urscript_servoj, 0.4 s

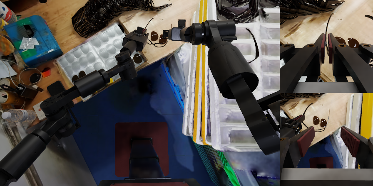R joints 36 99 79 75 35 29 7, 571 -142 286, 37 -3 -93, -8 -100 0, 56. L joints 31 104 -45 -34 -8 43 -58, 674 -14 93, 60 -28 -75, -33 -94 8, 5. Camera 225 29 1141, 11 -1 -99, -2 -100 1
servoj([0.6313, 1.7344, 1.3781, 1.3161, 0.6193, 0.5080, 0.1257]) # right
rq_move(88) # right
servoj([0.5367, 1.8116, -0.7891, -0.5952, -0.1334, 0.7503, -1.0158]) # left
rq_move(239) # left

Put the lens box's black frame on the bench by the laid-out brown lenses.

rq_move(90) # right
servoj([0.4519, 1.9562, -0.7515, -0.2133, -0.1196, 0.5547, -1.0740]) # left
rq_move(255) # left
